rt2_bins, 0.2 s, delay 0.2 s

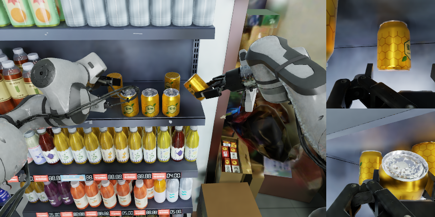R 591 -5 80, 23 82 -52, -96 27 1, 66. L 576 360 92, 87 -2 -50, 2 100 0, 89. Camera -108 2 474, 81 16 -57, 19 -98 0

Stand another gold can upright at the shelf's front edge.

0 128 128 128 139 188 94 179 128 128 128 128 128 128 0
